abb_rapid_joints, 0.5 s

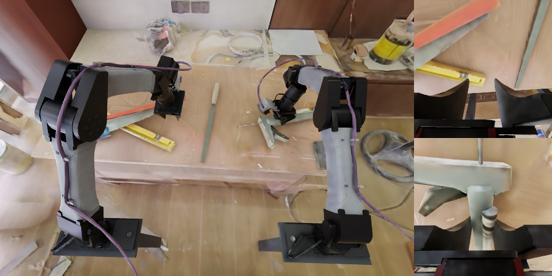R joints 0 159 128 -66 -14 -106, 482 -307 36, -14 24 -96, 96 27 -7, 37. L joints -19 127 88 -31 -4 -11, 431 164 126, 34 -5 -94, -13 -99 0, 54. Camera -29 2 759, 49 2 -87, 2 -100 -1
T_ROB_R: MoveAbsJ [-0.2,159.4,127.7,-66.5,-13.6,-106.4], vmax, fine, tool0;
T_ROB_R: g_MoveTo 36.8;
T_ROB_L: MoveAbsJ [-19.4,127.4,87.5,-30.7,-4.1,-11.2], vmax, fine, tool0;
T_ROB_L: g_MoveTo 53.6;

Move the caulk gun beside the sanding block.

T_ROB_R: MoveAbsJ [-0.3,160.6,127.5,-62.9,-13.8,-108.7], vmax, fine, tool0;
T_ROB_R: g_MoveTo 0.0;
T_ROB_L: MoveAbsJ [-19.7,127.6,88.1,-30.5,-4.5,-11.5], vmax, fine, tool0;
T_ROB_L: g_MoveTo 52.5;
